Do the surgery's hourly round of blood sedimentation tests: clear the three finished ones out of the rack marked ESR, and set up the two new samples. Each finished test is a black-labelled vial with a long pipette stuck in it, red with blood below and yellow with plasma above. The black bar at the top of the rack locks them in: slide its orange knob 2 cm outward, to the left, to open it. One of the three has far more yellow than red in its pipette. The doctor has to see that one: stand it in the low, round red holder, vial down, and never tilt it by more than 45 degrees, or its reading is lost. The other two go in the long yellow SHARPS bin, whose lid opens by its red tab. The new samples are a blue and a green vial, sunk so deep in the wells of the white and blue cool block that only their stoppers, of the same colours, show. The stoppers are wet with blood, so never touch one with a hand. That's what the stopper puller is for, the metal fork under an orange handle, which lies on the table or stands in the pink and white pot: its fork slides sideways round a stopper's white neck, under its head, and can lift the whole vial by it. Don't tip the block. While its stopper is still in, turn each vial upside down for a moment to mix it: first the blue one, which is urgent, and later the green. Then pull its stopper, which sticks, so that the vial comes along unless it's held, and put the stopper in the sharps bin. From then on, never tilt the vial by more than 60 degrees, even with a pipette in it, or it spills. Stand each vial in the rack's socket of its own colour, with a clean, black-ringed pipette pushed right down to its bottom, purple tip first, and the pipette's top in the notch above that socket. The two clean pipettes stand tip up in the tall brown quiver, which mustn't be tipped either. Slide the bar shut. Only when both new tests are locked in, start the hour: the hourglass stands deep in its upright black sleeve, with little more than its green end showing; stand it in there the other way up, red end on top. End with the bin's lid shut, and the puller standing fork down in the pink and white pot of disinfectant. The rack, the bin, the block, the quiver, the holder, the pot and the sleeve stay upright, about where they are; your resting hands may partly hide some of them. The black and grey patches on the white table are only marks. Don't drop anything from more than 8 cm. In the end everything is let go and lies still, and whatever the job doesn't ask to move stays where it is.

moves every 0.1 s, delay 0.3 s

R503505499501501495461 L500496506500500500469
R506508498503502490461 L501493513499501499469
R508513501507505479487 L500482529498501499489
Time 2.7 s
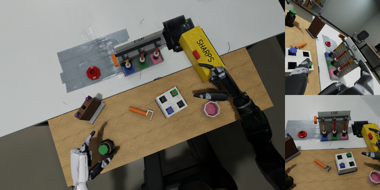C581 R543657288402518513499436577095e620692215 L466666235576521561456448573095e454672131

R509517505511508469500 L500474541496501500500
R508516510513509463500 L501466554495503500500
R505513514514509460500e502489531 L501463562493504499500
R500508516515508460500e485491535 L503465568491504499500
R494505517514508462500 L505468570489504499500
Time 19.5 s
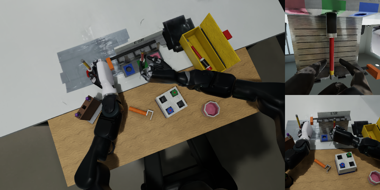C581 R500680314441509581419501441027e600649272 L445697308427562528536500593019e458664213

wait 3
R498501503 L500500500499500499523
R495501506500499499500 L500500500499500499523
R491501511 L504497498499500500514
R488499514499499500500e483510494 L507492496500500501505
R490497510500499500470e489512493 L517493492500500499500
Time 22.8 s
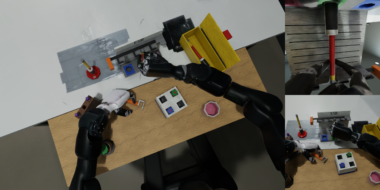C581 R496678320440507580420500440009e596659265 L489699270564571470532510594031e451669198

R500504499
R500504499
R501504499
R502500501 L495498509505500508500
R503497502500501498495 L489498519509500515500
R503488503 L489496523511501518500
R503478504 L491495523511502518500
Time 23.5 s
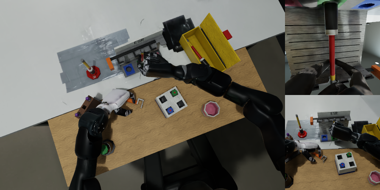C581 R496678319440507580420500440009e596659266 L487699271560575472532510594031e451668199

R504474501 L498496514507502510500
R505470499503500502495 L503497505503501502500
R510470491503500503495e519500500 L503499501e496496501
R514474483503501503495e525504497 L502500501e496496500
R522468480502501503495
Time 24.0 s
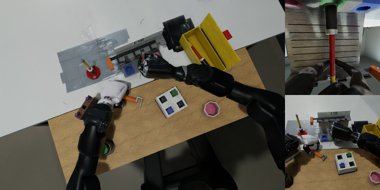C581 R497676317441512580420502440009e600658266 L482698279540590483531505595031e451666202

R529461484501501502495
R542449489500502500495
R552440490498502498495
R562447496495505491495
R569458504492509484495e556433513
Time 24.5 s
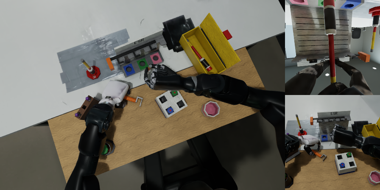C581 R506668303439519577421500438009e614655267 L483698279540590483531504595031e450665202

R565471519492515479495e540427514
R559478534494520475495
R548486543494524477495
R539489548495526479495
R533492552495526483495e482454513
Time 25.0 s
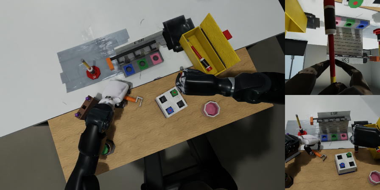C581 R537665299466559573414513450009e632635271 L483698279540590483531504595031e450665202

R528491555496526486495
R521492552499520492495
R516496548502514496495e485480505
R510507533503509499495
R506513526505506500495
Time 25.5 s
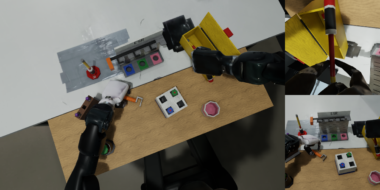C581 R556673317518576563409537482009e628619276 L483698279540590483531504595031e450665202

R500518517504503502495
R500524511503503502495e494505501
R499512510504503502495e494494502
R498495511504502501495
R496486511504501502525
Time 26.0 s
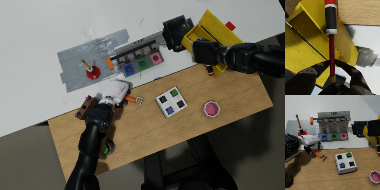C581 R560687323524576560409539487009e624619277 L483698279541590483531504595031e450665202

R495485511504501503525
R496485511504501503514
R495484511504501503505
R495484511504501503500
R496488508503501502500
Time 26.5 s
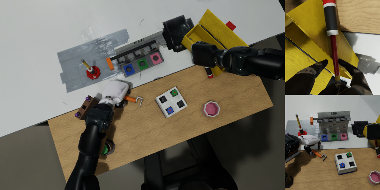C581 R560690323526576560409540488023e622619277 L483698279541590483531504595031e450665202

R496491505503500502500
R498494504
R500497502
R500498501
hold
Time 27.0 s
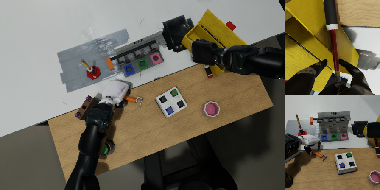C581 R559687325525575562408539489024e622618277 L483698279541590483531504595031e450665202

hold
hold
hold
hold
hold
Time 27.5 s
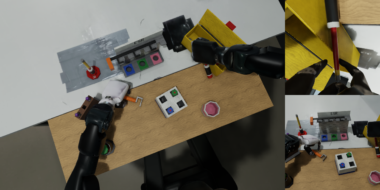C581 R560687326525575562408539490024e623618277 L483698279541590483531504595031e450665202

R500500500500500500473 L499506503
R500500500500500500473 L498512507499499500500
R501500500500500500495 L499517503
R501500499e496486502 L503519499
R500500499e494483502 L503513498500501499465
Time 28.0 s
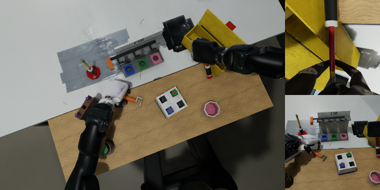C581 R560687326525574562408539490006e622618277 L482700280541590483530504595031e450665203

R499498498 L502508497499500499465
R498499499 L502503499499500500489
R499502498 L502503499499500500489e498498500
R500503498 L502502499500500500489
R500502499 L501502498
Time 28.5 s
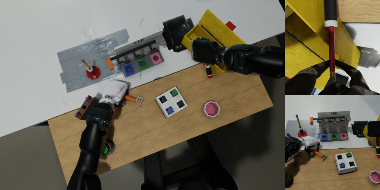C581 R559686326524574563408538490006e622615278 L482704281541590484530503595014e451666203

R500502499 L500502499
L500502499
hold
hold
hold
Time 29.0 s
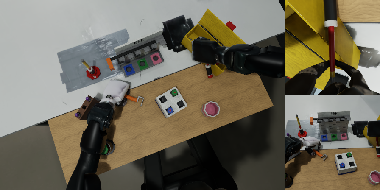C581 R560686326525574563408539491006e621614278 L483704281542590484530503595014e451666203

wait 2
R501498500 L499494500
R501496500 L499486500
R501490500 L498473500
R501486499e498482500 L499463502
R501482501e498477500 L502456500506502503490
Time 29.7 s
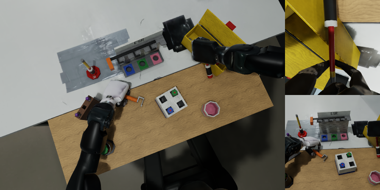C581 R559686326524574563408538490006e621612278 L483704280541589482530505595014e450665203

R501479503 L505455495509504505490
R499478503 L517452487515510510490
R501480501 L527449482520513514490
R502486501 L542454481524517516490
R502490501e497484499 L550462482526520518490e502495509
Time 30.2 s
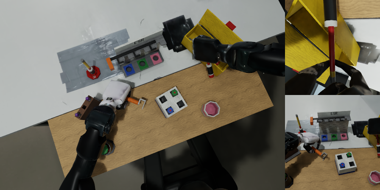C581 R558679325524575562408538490006e621606278 L486686276533594488536499593014e447662203

R501495499e495485499 L556473484526522519490e510500514
R499496500 L559478486527522519490
R498497500 L563486487526522518490
L565491487525522518490
L566498490524522518490
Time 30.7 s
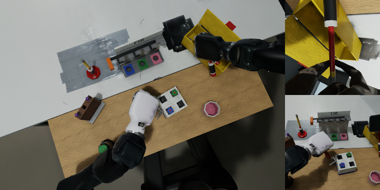C581 R559675325525574562408538491006e620601277 L506671268501596527566479573014e449662205

Re495492500 L566501492523521518490
Re494491500 L567506495522520518490
R499497501 L567507498523519518490
R498498501 L565510501521517517490e534494528
L564512504518516516490e535488532
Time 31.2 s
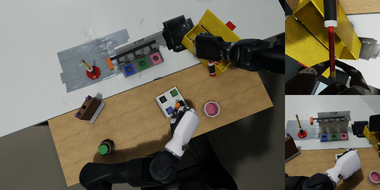C581 R560676325525574562408539490006e619600277 L535670266487570570592482535014e464668213

L554507509515513512490
L544505511512509508490
Re495492500 L529502510508505504490
Re495492500 L520501507504503502490
R500498501 L510497504e508492510
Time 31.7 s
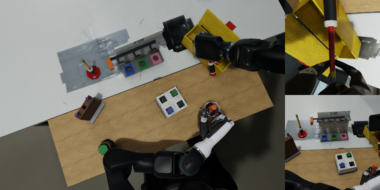C581 R559675325524574563408539490006e618598277 L562676268491544589600499510014e479668222

R499498500 L505496502e503492508
L502494503
L501495502
L501496502
L501496502
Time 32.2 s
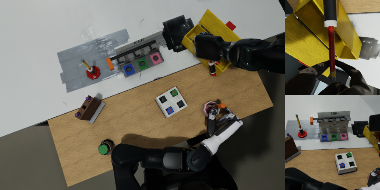C581 R559675325525574563408539490006e618597277 L567677269493541591600501507014e484666225

L501496502
L500498501
hold
hold
hold
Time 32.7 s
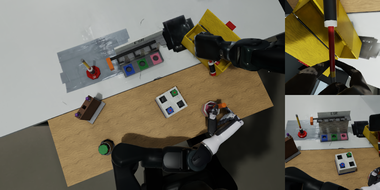C581 R559675325525574563408539490006e617596277 L567677270494541591600501506014e483666225

R501497500 L498504499500502498490
R503493501499500499498 L497508498499504496490
R503484501 L495516498499503497490
R502476501 L495521499500501498490
R504473507501499500498 L498523498
R507475513502498500498 L500523497
R511484521502494500498e500487496 L501522498
